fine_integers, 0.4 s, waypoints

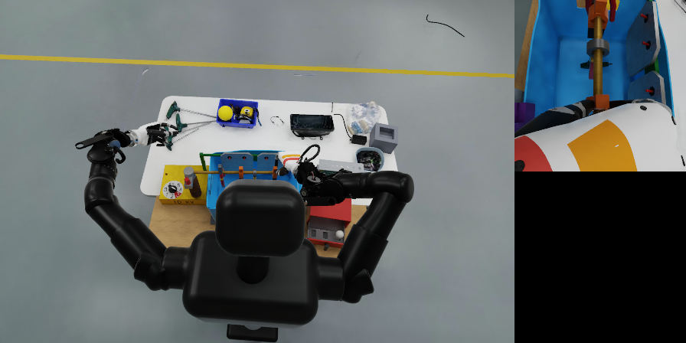R 423 -59 277, 4 62 -79, 99 6 10, 13, tips -40 132 183, -44 170 202, -47 126 145, -65 132 133, -87 137 128. L 532 320 336, 26 -97 0, 82 22 -53, 30, tips 36 105 197, 39 170 208, 41 119 149, 61 124 139, 84 127 136. Camera -169 -10 1284, 50 2 -87, 6 -100 2
42322,-5885,27679,-17696,-19546,-7161,1298,-3999,13225,18262,-4432,16964,20212,-4654,12571,14500,-6498,13166,13280,-8735,13677,12833,53227,32007,33628,6486,16543,-14217,2957,3628,10530,19652,3868,17025,20842,4122,11916,14924,6140,12395,13936,8420,12690,13644

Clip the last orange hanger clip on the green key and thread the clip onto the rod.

42218,-4036,27710,-17520,-19615,-7117,0,-4000,13217,18266,-4435,16940,20209,-4653,12571,14498,-6498,13166,13280,-8740,13677,12842,53221,32023,33622,6490,16550,-14223,3557,3633,10584,19650,3872,16950,20839,4122,11916,14924,6140,12395,13936,8421,12690,13647
